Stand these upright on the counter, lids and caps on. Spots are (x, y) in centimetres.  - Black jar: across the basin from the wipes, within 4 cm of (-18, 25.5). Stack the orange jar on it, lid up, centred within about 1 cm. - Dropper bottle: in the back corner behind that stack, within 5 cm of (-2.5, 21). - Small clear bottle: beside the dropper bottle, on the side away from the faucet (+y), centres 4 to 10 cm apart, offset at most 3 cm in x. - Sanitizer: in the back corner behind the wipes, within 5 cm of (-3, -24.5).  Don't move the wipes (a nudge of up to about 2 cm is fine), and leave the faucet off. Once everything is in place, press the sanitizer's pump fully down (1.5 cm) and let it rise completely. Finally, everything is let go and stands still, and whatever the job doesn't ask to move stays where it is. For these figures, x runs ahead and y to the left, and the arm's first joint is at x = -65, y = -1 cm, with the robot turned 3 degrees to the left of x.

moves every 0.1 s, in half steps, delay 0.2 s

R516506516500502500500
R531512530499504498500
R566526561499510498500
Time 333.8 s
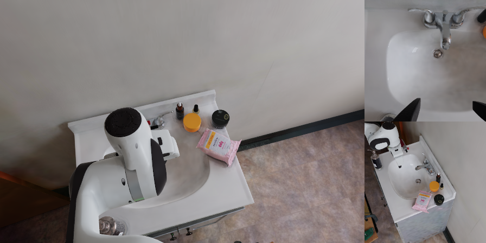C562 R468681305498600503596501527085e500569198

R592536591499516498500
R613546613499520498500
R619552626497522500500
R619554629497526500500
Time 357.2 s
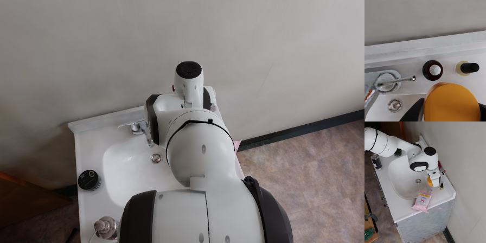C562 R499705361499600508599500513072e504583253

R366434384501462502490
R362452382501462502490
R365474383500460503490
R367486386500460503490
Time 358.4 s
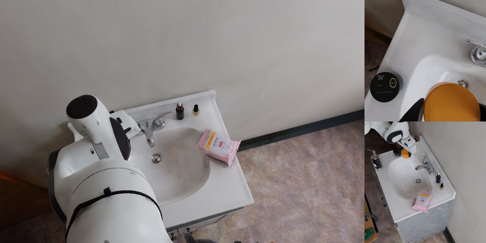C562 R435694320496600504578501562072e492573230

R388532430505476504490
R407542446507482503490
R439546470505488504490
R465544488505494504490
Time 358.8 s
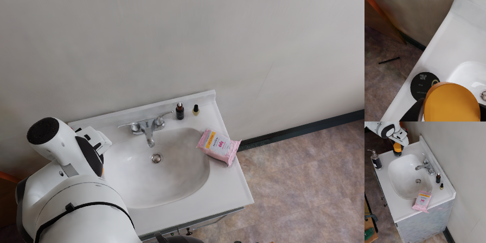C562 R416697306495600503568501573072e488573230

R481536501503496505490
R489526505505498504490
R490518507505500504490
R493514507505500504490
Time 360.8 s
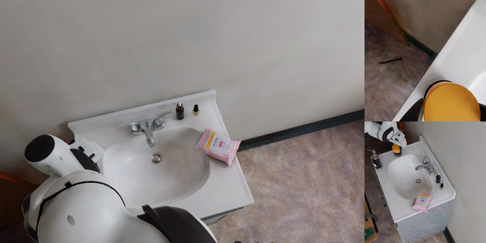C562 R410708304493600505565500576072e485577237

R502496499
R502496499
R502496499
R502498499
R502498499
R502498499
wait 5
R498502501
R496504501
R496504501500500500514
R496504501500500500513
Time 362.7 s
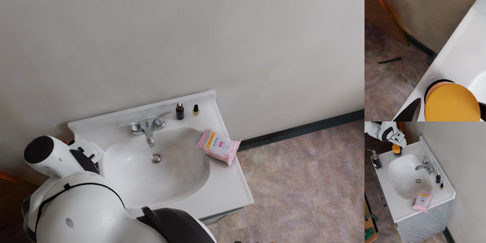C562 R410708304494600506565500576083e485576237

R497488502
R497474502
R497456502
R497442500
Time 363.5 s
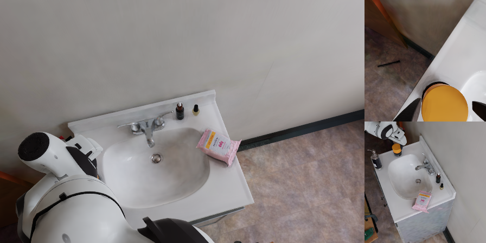C562 R410701306493599508566498575084e486575233

R652472551498512504460
R665484552501514504460
R664490550502514506474
R656494550504516509494
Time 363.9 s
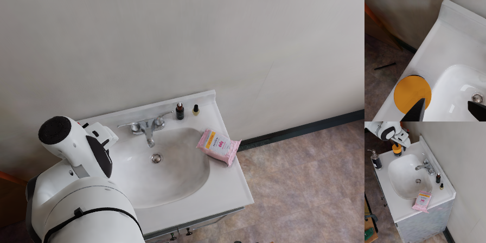C562 R425694314492599510571499571060e491572227

R652496551507516510500
R649498553507518510500
R647498555509518509500
R644498557509520509500
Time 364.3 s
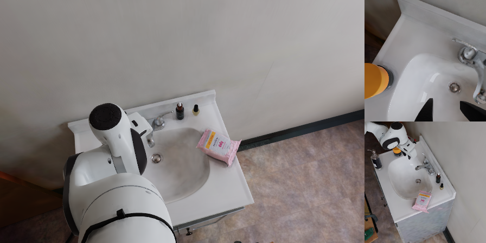C562 R450693324490599513578499563044e495570224

R640502565510520510500
R636504573510520510500
R629512587510518507500
R624520601510518507500
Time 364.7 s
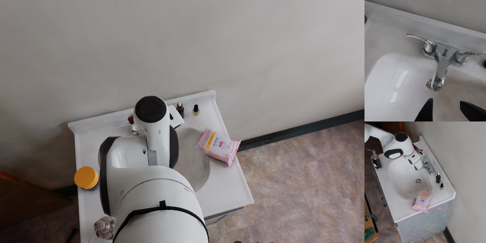C562 R473692334489597520585499553044e499570224

R612528622509516509500
R606536635509516509500
R595542646506514508500
R586548652506512508500
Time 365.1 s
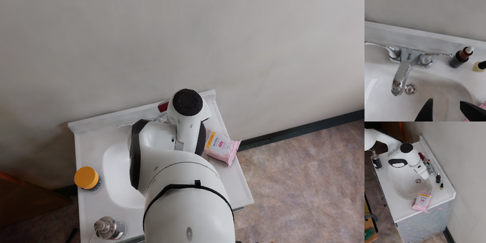C562 R493692346489596527591498542044e502572231

R568546640505508507500
R555544625503506505500
R539538600503504505500
R529532582
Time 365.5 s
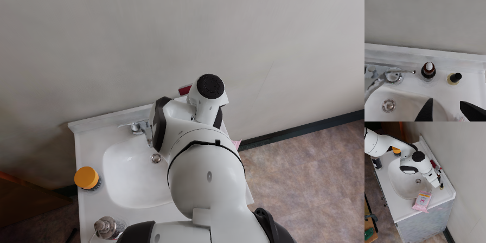C562 R506696364490595531594499535044e505578245

R518524556
R508516536
R502514520
R501512512499496506500
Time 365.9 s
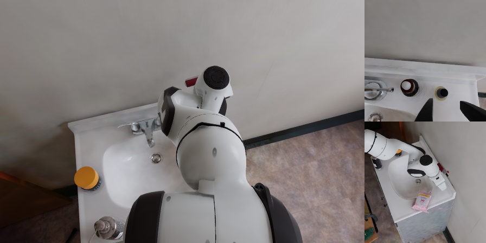C562 R511699374491594533595498532044e507583253

R501510509498496504500
R500512507498496504500
R499512506
R498510504
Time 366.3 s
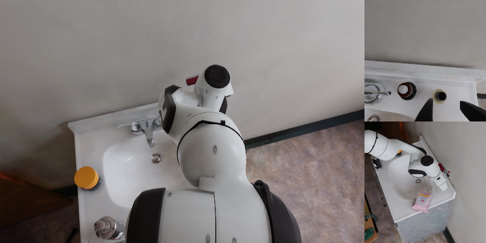C562 R511699375490594533595498533044e507584254

R497506502
R496500501
R496498498
R498496497
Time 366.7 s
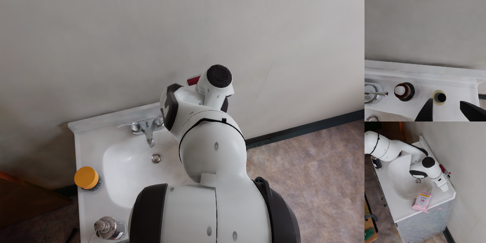C562 R512701376489594532594499534044e507585256

R498498497
R500498497
R500498497
R500498497
R500498497
R500498497
R500498497
R500498497
R500498497
R500498497
R500498497
R500498497
R500498497
R497514502
R495532506
R493552510
R492568516
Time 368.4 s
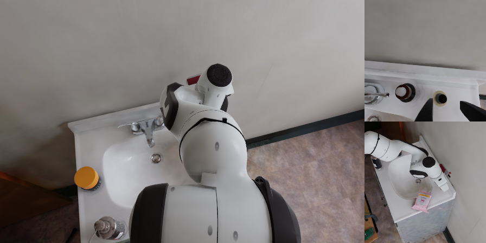C562 R511701376489594532594500534044e507586256

R494566519
R497556527
R499542530506502501500
R499530530507502500500
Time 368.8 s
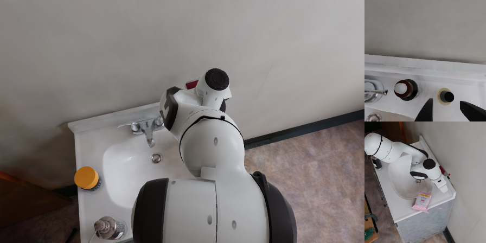C562 R510708375488595529594501534044e508588259

R501520529507502500500
R501514526507500500500
R502512523506500498500
R502510523506500498500
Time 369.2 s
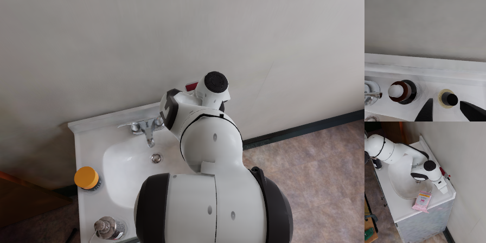C562 R510711376488595529594502534044e508590261

R502512523506500498500
R501512519
R499510513
R500506507
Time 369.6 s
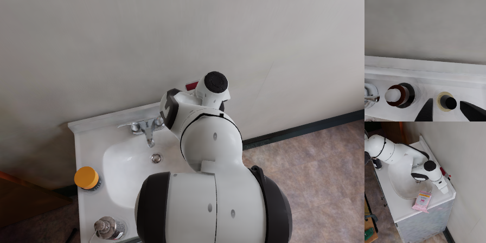C562 R510711378488594531594501533044e508590262

hold
hold
R499496498
R498496497
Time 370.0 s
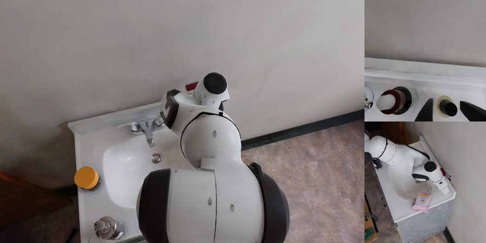C562 R510713379489594532594500534044e508592263

R499498496
R499498496
R499498496
R499498496
R499498496
R499498496
R499498496
R499498496
R499498496
R499498496
R499498496
R499498496
R499498496
R499500496
R499500496
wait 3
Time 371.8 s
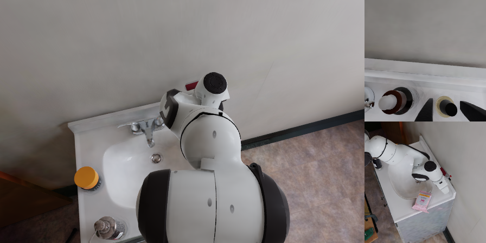C562 R510712379488594532594500534044e508592263

hold
hold
R500500500500500500460
R500500500500500500460
R500500500500500500471
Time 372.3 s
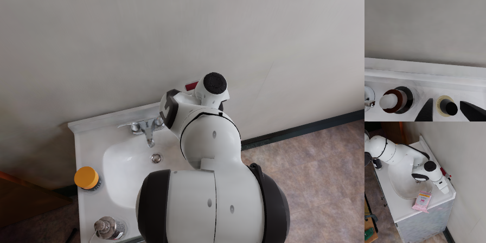C562 R510712379488594532594500534036e508591263

R500500500500500500480
R500500500500500500480
R500500500500500500480
R502478496
R503454490
R498416467
R494386440498498501490
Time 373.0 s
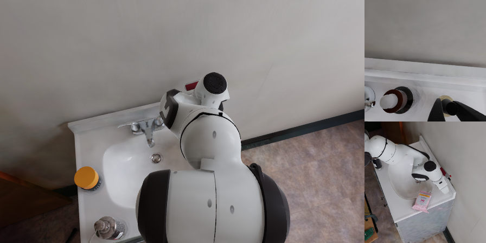C562 R510712379488594532594500534020e508590262

R484372408497496500490
R475368385497494500490
R442386374499494498490
R411408372499492498490
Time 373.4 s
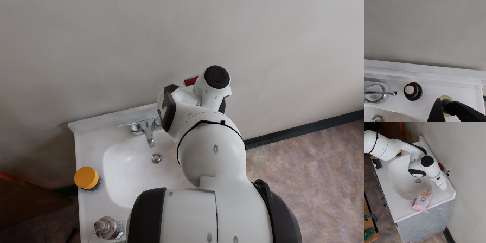C562 R508697373487594532594500535020e507583252

R376438382499492498490
R354460395499492498490
R346478411498494497490
R344488427499494496490
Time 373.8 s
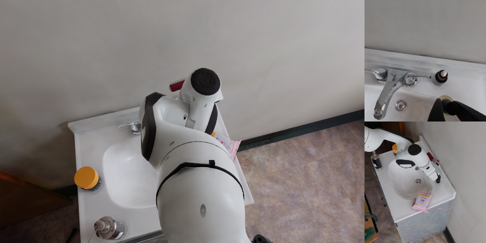C562 R494684357485594532592501540020e503573234

R347492440502494496490
R346494450502494496490
R347496457505494497490
R344496461506494498490
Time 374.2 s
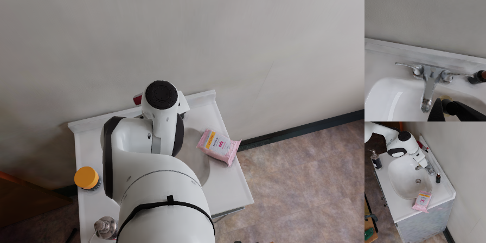C562 R469682344483594528589502545020e499571225

R342502468506494498490
R339508475506494498490
R335522490506494498490
R329536504506494501490
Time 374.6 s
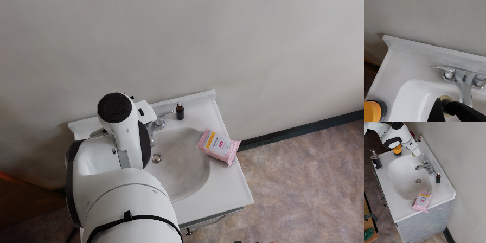C562 R444683335483595527587502550020e495571223

R324556530505494504490
R323572548503494505490
R331588562502494506490
R336600570502496506490
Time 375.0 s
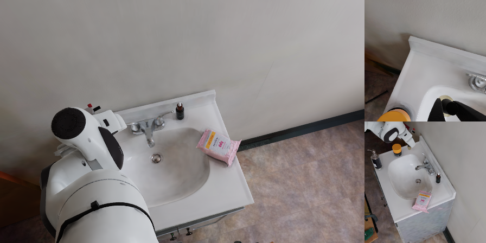C562 R422687330484595528584498554020e491573230

R367600568502498506490
R393596564
R428578554
R452558546505502504490
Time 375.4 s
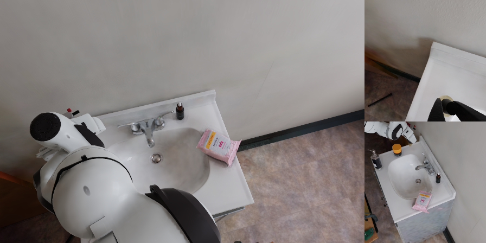C562 R402700333482595526582500557020e483581245

R468538538505502504490
R476526532505502504490
R479520530505502504490
R480518527505502504490
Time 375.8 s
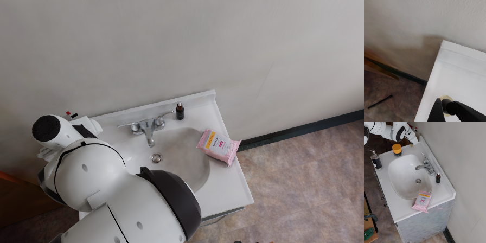C562 R397709336482595525582500558020e478588253

R480520524505502504490
R480522524505502504490
R480518524505502504490
R480514524505502504490
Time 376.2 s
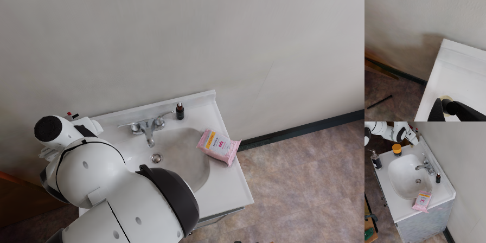C562 R397711337482595525582500558020e478589254

R482508523507502503490
R482506523507502503490
R484506519505502504490
R488506514
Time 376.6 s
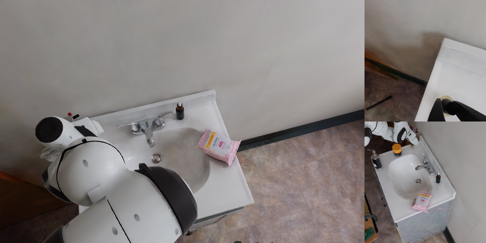C562 R396712338482595526582500558020e477590255

R494504509
hold
hold
R504502495
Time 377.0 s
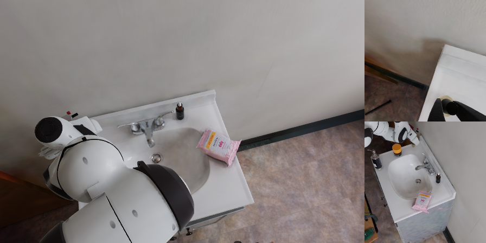C562 R394713340480594528582500557020e476592257

R504502495
R504502495
R504502495
R504502495
R504502495
R504502495
R504502495
R504502495
R504502495
R504502495
R504502495
R504502495499500498524
R504502495499500498524
R504500495499500498519
R500494503
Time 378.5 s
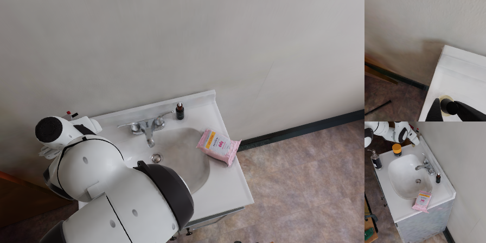C562 R394713340480594528582500557033e476592257

R497490507
R497488507
R497488507
R500464503
R503444498
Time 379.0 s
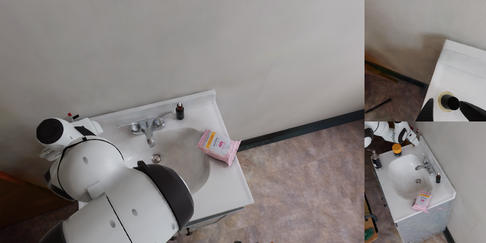C562 R395714339481594527582500557043e476592257

R521420492500504500500
R538404485498506501500
R586404486498514501500
R627410488499520498500
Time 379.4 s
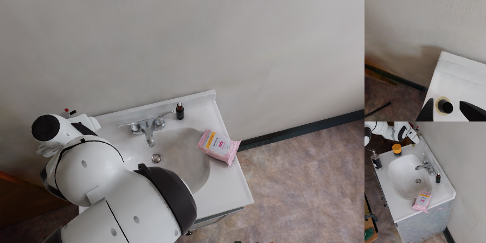C562 R394706341480593530583500556043e478589254

R659426492499528498500
R672436493502532499500
R674448496502536499500
R669456500503540500500
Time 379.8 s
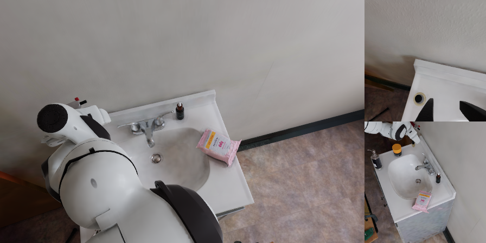C562 R410693344482592534589500545043e485580245

R662464507505544504500
R657472513506546505500
R653482526508546504500
R650490535510544503500
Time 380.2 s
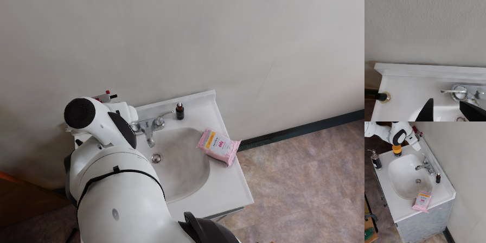C562 R435686347490591539597499526043e492575236

R649502546510544503500
R644510554510542503500
R642520561508540501500
R639528570508538501500
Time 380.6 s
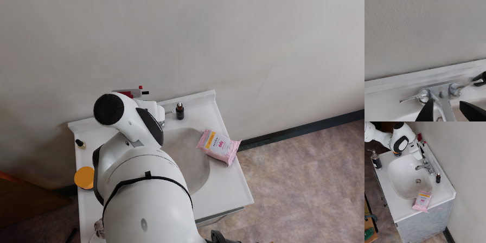C562 R459683354500589545600499502043e496573233

R629536577507534503500
R619538584506528501500
R593536576504520502500
R569530566503514500500
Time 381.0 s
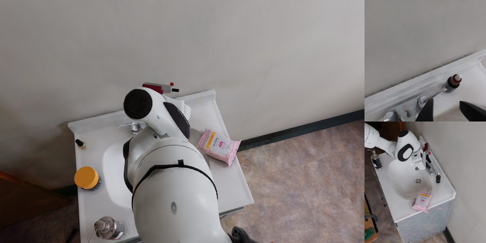C562 R482685362510588547598499481043e499574236

R535524546503506500500
R510516532
R498512521
R494510516
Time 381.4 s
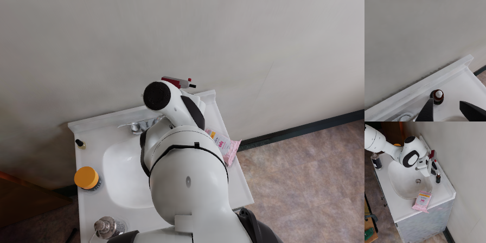C562 R493688369514587547596499473043e501577242

R495510513
R497510512
R495512511
R497510510
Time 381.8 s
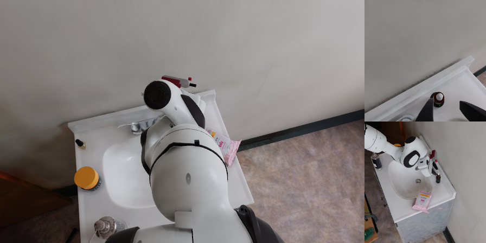C562 R493688370514587548596500473043e501577243

R499506506
hold
hold
R500496497
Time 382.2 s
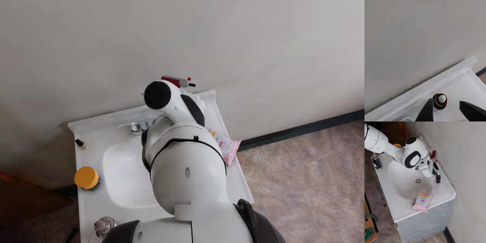C562 R493690372513587548596500474043e501578245

R500496497
R499496496
R499498496
R499498496
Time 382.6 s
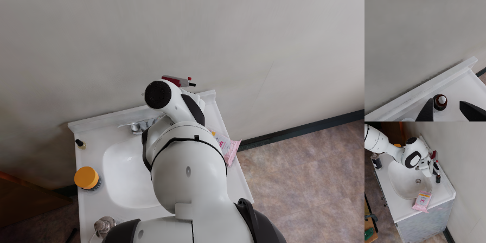C562 R493689372513587548596500474043e501578245

R500498497
R500498497
R502498496
R502498496
R502498496
R500498497
R500498497
R500498497
R501500494
R501500494
R501502494
R501502494
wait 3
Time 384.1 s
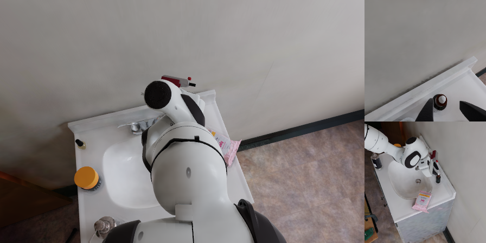C562 R493689372513587548597500474043e501578245

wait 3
R501518509
R503536515
R505554524
R505570531
R503566535
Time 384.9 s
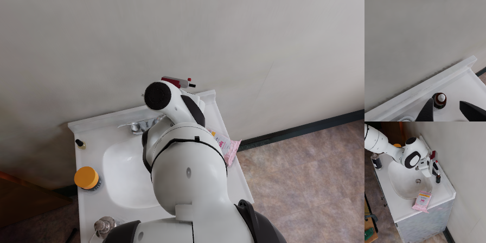C562 R493691371514587548597499474043e501579246

R499558540
R496542540
R494530536
R493518532
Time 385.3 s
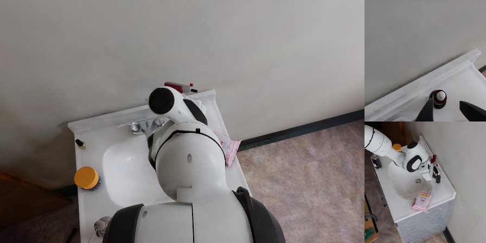C562 R495699372514587546596499474043e501581250

R494512529
R493508527
R493508525
R493508525
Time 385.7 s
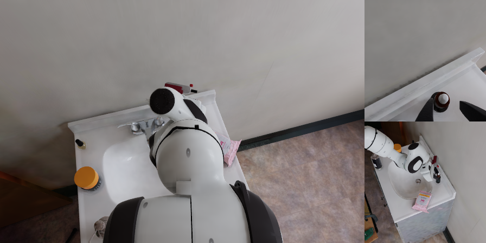C562 R495701373514587547596499474043e501583252

R495510523
R495510521
R496508515
R499506508
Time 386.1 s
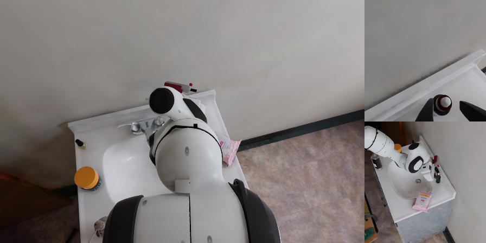C562 R494701374513587548596500474043e500583253

R501500504
hold
R500496497
R499496496
